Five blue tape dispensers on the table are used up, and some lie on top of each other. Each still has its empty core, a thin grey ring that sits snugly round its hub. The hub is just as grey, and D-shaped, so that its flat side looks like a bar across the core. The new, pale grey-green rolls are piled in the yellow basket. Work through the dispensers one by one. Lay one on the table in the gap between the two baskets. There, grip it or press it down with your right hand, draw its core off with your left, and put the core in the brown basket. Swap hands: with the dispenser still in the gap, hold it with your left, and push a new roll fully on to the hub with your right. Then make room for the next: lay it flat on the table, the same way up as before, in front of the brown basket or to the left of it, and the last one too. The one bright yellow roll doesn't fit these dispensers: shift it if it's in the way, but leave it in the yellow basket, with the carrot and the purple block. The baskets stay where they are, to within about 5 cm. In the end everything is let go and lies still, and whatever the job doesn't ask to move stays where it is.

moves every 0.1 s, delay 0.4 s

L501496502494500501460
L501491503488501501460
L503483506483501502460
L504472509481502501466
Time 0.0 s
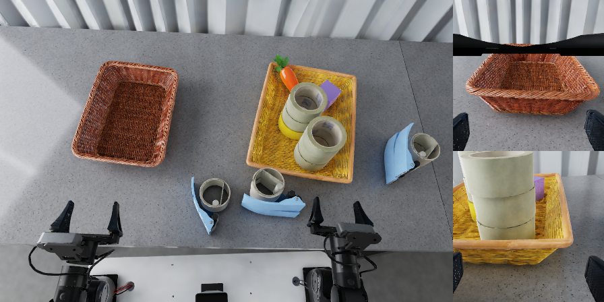C567 R581693297508515598599508491100 L432688290502508600600498498100

L505471512480502501479
L506472514479503501493
L508475517479504501500
L509477519479504501500
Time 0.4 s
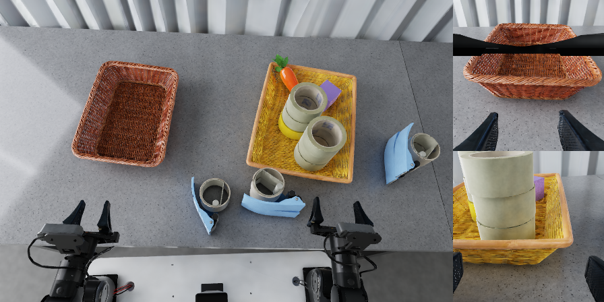C567 R581693297508515598599508491100 L433687291502528596600499498038

L510481519481505500500
L510483518483504500500
L520487515489511500500
L529490512493516499500
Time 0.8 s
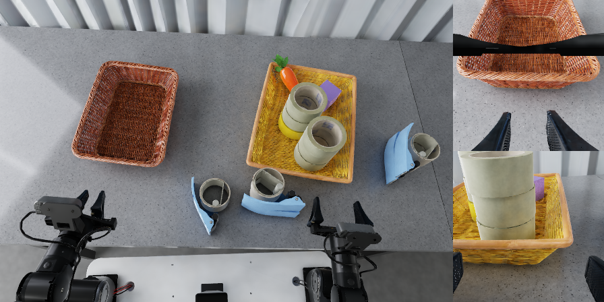C567 R581693297508515598599508491100 L434682296504553585600501494031

L538492509496522500500
L544493507497524499500
L546493505498525499500
L547493503498525498500
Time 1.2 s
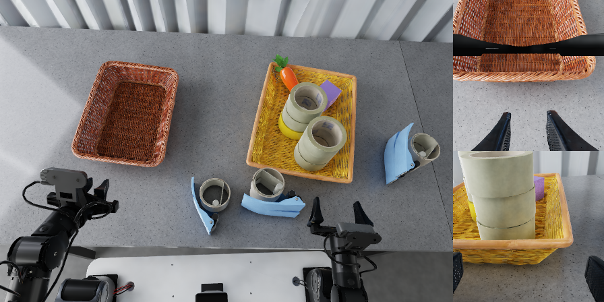C567 R581693297508515598599508491100 L438680301510567573599500486031

L547492502499526498500
L547492502499526498500
L548493501498526498500
L548491500498526498500
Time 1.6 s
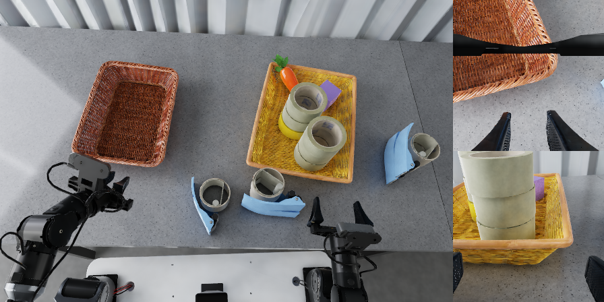C567 R581693297508515598599508491100 L450682305527571565592501460031

L548492499498527498500
L548491498499527498500
L548491497499527497500
L548491496498527497500
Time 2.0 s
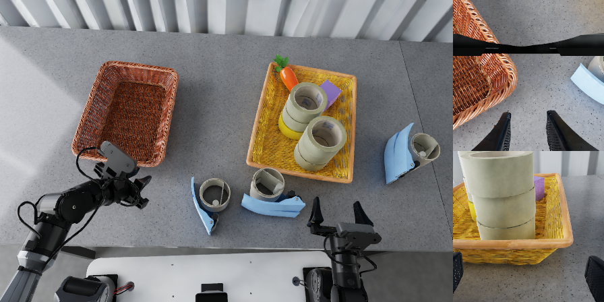C567 R581693297508515598599508491100 L462685308541575552577502437031

L547491495498527497500
L545490493498527496500
L533487490498520495500
L530486489498518495500
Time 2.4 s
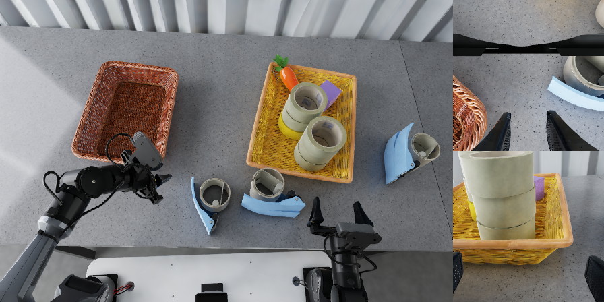C567 R581693297508515598599508491100 L473688311550577540560503420031

L528485489498518494500
L528485489498519494500
L523481487498514494500
L520480485498513493500
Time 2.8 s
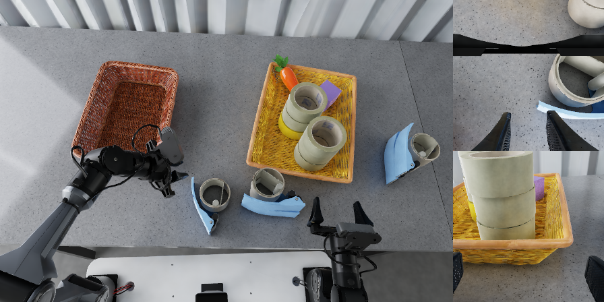C567 R581693297508515598599508491100 L483692314555580525538503407031

L519480485498513493500
L518481485498514493500
L518480485498514493500
L518479484497513493500
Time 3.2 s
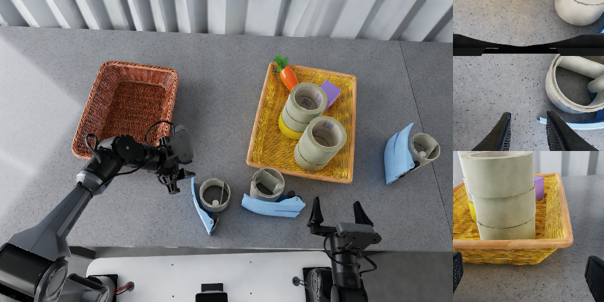C567 R581693297508515598599508491100 L487695316557580518526503404031

L516476484497510492500
L515475483497510492500
L514475483497510492500
L513474483497509492500
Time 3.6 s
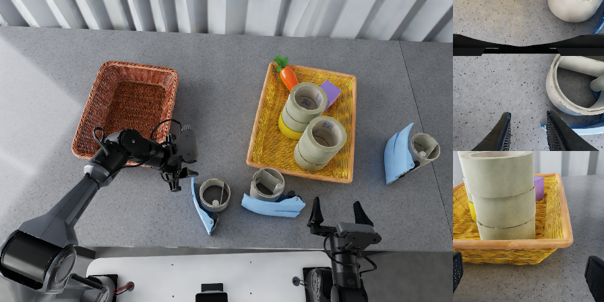C567 R581693297508515598599508491100 L489698318558581511515503401031

L512473482497507492500
L511471482497505492500
L511470482497504492500
L511470482497504492500
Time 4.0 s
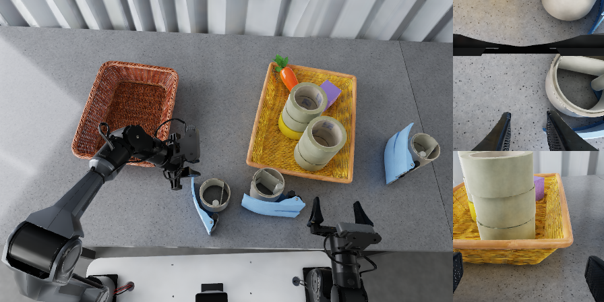C567 R581693297508515598599508491100 L490699318558581508510502401031

L511470482497504492500
L509474483497504493500
L506483486498503495500
L503492490498503498500
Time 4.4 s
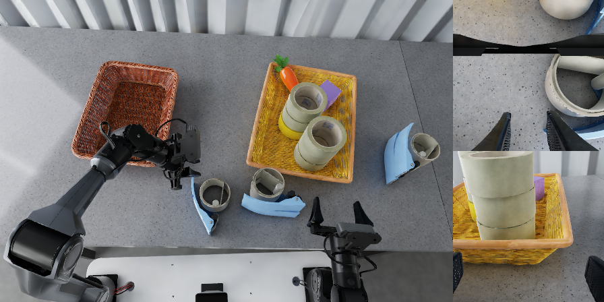C567 R581693297508515598599508491100 L491699318559580507509502400031

L501497494
L500500497
hold
hold
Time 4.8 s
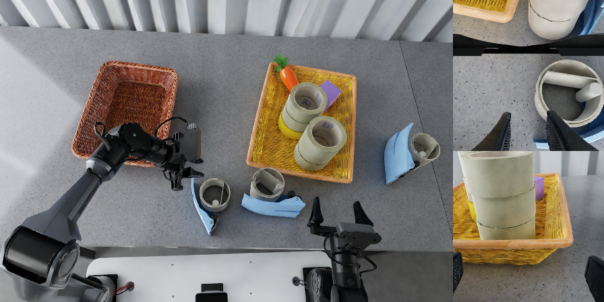C567 R581693297508515598599508491100 L493692315564577505506501400031

hold
L509505498500504499500
L519509496500508498500
L526516495500511497500
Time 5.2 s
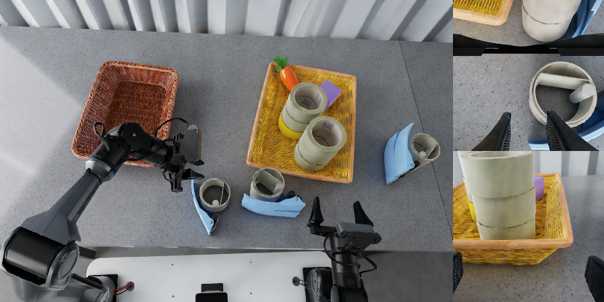C567 R581693297508515598599508491100 L493692314564577503505500400031

L527519495500512497500
L520516497500509498500
L514515499500505499500
L509516500
L507516501
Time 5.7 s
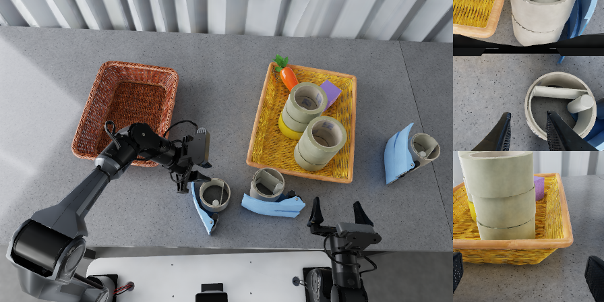C567 R581693297508515598599508491100 L500696312566575496495499400031

L505514501
L503514499
L503514498
L502514498
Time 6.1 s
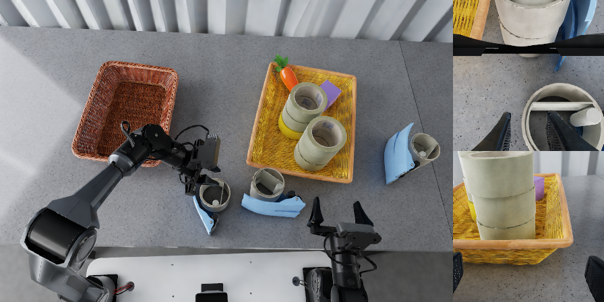C567 R581693297508515598599508491100 L504700312566575493490500400031

L502514498
L501514498
L501512498
L500509498
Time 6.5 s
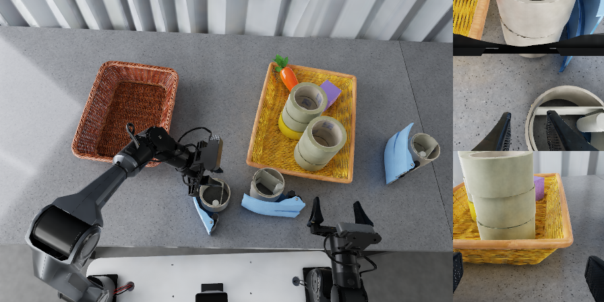C567 R581693297508515598599508491100 L506703312566574494490500400031

L499506498
L499505498
L498506498
L499505498
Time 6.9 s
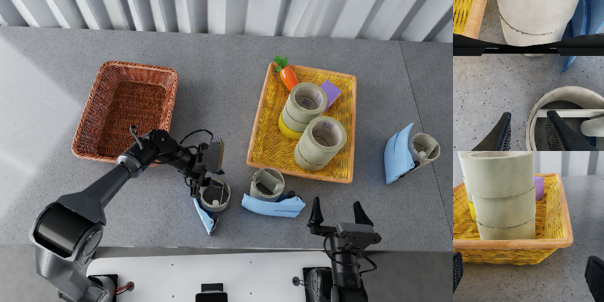C567 R581693297508515598599508491100 L507705313567574494491500400031

L499503498
hold
hold
hold
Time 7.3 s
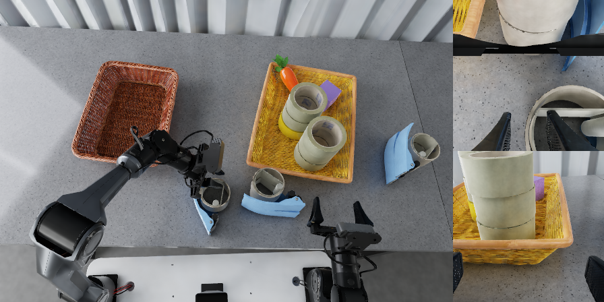C567 R581693297508515598599508491100 L506706312566575494491500400031

hold
R501497501498500500460 L500500500500500500469
R501494501495500500460 L500500500500500500469
R502491501494501500460 L500500500500500500485
R503483502495501499465 L499500500500500500490
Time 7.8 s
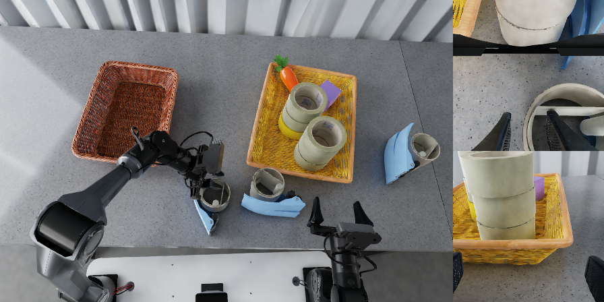C567 R581693297508515598599508491100 L506707312566575493491499400031

R503475502497501499478 L499500500500500500490
R502474502498500498492 L499500500500500500490
R502478502
R502481502
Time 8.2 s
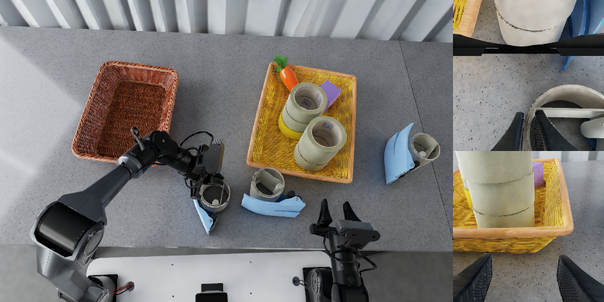C567 R581696297508524597599509489045 L507707312566575493490500400011

R502482502
R501482501503500499500
R501481501503500499500
R501481501503500498500
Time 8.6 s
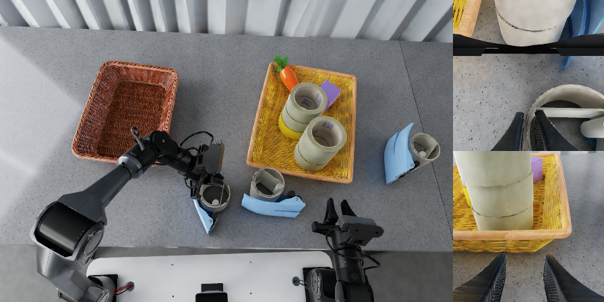C567 R582694297509529595599508489030 L507707312566575493490500400011

R501485501503500498500
R501492501
R500497501
R500498501
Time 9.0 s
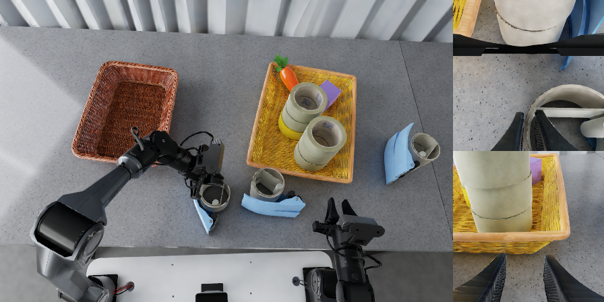C567 R582692297509528596599508488030 L507707312566575493490500401011

R500498500
R500498500
hold
hold
